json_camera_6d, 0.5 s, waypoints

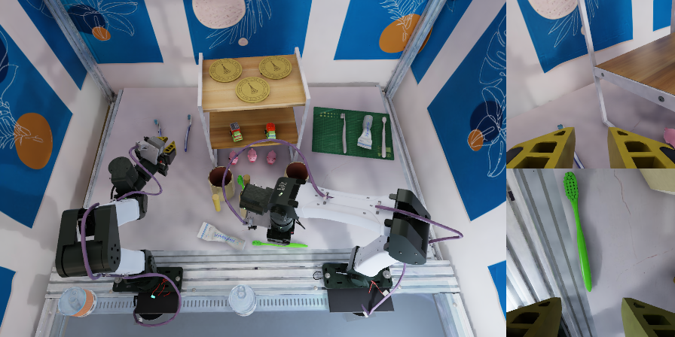R 78 177 856, 5 47 88, 18 -87 45, 40. L -261 -79 924, 47 -75 46, 86 50 -8, 20. Camera 960, -1 -50 -87
{"right": {"position": [0.078, 0.177, 0.856], "rotation": [-0.983, -0.135, 0.123, 0.177, -0.873, 0.454], "gripper": 0.040}, "left": {"position": [-0.261, -0.079, 0.924], "rotation": [0.168, -0.440, -0.882, 0.864, 0.497, -0.083], "gripper": 0.020}}

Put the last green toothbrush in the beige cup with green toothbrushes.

{"right": {"position": [0.046, 0.203, 0.887], "rotation": [-0.993, -0.052, 0.108, 0.098, -0.875, 0.474], "gripper": 0.039}, "left": {"position": [-0.294, -0.107, 0.932], "rotation": [0.201, -0.458, -0.866, 0.906, 0.424, -0.013], "gripper": 0.022}}
